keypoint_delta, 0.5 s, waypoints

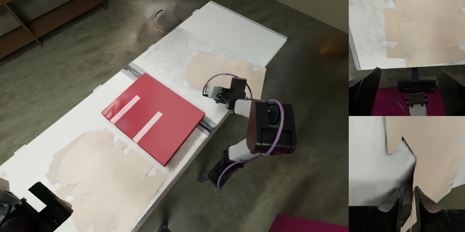R 281 746 478, -7 70 72, 23 -69 69, 18. L -304 474 -58, -34 88 32, 70 1 71, 87. Camera 777, 0 91 42, 100 0 0

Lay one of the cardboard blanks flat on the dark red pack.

R502495510502486514494511489 L500500500501500500500500500
